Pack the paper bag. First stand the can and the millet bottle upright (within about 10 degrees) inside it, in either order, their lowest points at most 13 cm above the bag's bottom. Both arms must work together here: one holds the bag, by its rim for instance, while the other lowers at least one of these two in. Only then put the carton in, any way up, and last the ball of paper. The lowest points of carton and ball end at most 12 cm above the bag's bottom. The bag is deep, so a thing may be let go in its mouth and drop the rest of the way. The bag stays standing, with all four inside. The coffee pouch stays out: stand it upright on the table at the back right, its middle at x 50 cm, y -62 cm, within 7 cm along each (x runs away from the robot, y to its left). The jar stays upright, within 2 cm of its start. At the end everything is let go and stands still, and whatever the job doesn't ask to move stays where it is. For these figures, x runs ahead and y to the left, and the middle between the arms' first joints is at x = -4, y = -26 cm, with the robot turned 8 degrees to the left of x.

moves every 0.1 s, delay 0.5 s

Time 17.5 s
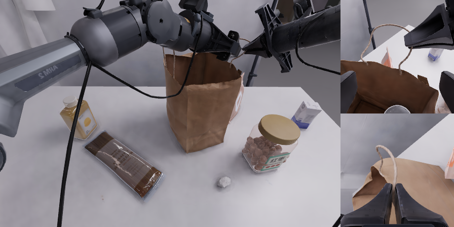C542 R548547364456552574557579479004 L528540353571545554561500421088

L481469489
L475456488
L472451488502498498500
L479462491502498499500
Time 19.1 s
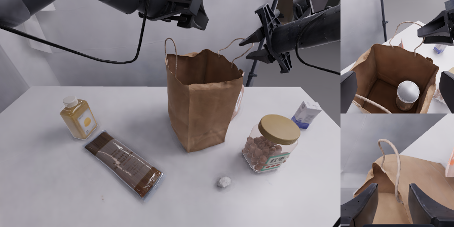C542 R547547364455552573556580478040 L502525346563552558569498428088

R507496496 L466501498503491499500
R511492489 L464505498503490499500
R515490484 L457509497503489499500
R512491486 L467505498503492499500
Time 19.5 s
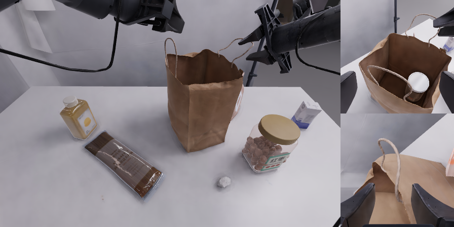C542 R547547364455552573556580478040 L490526345558551564575498434088

R519498487499500495507 L468506499503491499495
R527504488499501492507 L466509499503491500495
R536508487499501490500 L460513499503489500500
R528507489499501492500 L468508499503491500500
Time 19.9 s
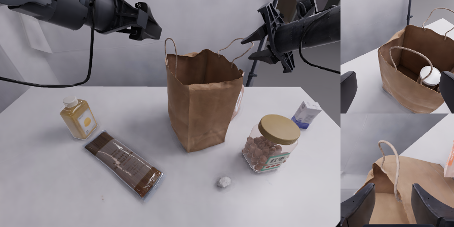C542 R550545361456551574557580479040 L477529344550551570582498443088

R526512495499501491505 L469509500504491500500
R527518501499501489505 L467512500504490500500
R532524504499501487500 L461517500504489500500
R526520505499501490500 L470511500503492500500
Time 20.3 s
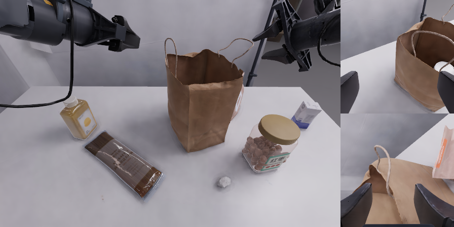C542 R557545359461553575561576478046 L467533343544550574586498450084

R528523506499502490507 L470512501503492500500
R530525506498502489507 L469515501504491500500
R534528507498502487500 L465520501504489499500
R528523505498502489500 L473514501503492499500
